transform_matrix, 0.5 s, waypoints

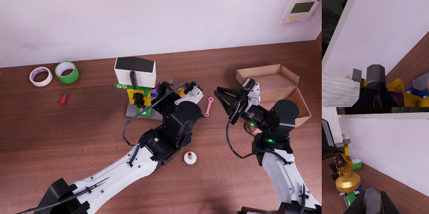R 359 -192 296, 69 72 2, 72 -69 0, 15. L 393 -35 301, 98 10 -16, -9 -54 -84, 5. Camera -1 1 919, 47 -3 -88, -9 -100 -2
right matrix: -0.011 0.720 0.694 0.359 -0.017 -0.694 0.719 -0.192 1.000 -0.004 0.019 0.296; gripper: 0.015
left matrix: 0.171 -0.086 0.981 0.393 -0.835 -0.541 0.098 -0.035 0.523 -0.836 -0.165 0.301; gripper: 0.005

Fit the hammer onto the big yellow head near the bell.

right matrix: -0.011 0.720 0.694 0.359 -0.017 -0.694 0.720 -0.192 1.000 -0.004 0.020 0.296
left matrix: 0.182 -0.081 0.980 0.392 -0.887 -0.444 0.128 -0.037 0.425 -0.892 -0.152 0.291; gripper: 0.000
